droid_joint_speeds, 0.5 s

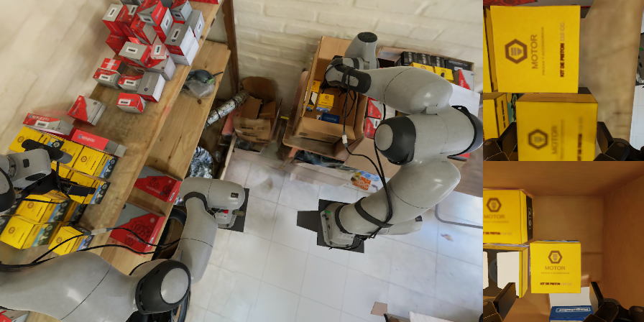R joints 10 25 0 -104 1 129 16, 640 -194 134, 1 0 -100, -12 -99 0, 86. L joints 0 -66 44 -108 47 60 60, -55 699 481, 0 0 -100, -17 -98 0, 89. Camera -48 129 1054, 25 11 -96, 15 -99 -7

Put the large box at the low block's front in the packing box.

[0.00, -0.13, 0.00, 0.12, 0.00, -0.25, 0.00, 0.04, 0.00, 0.00, 0.00, 0.00, 0.00, 0.00, 0.00, 0.00]
